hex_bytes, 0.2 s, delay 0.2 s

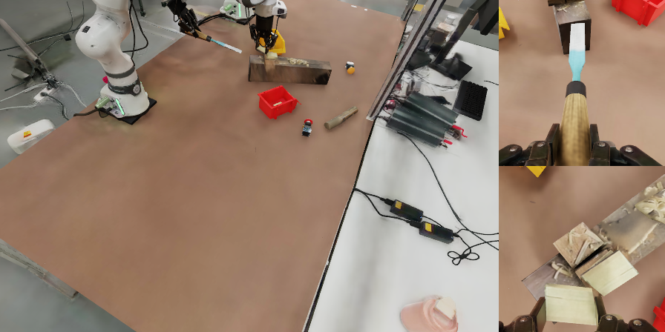R 106 699 1218, 3 100 8, 83 2 -56, 50. L -203 673 1278, 58 80 -13, -21 -1 -98, 33. Camera 870, 5 80 60, 100 -6 0

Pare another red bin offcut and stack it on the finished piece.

82A8707F38387FD61CE27800800800800800800FF2
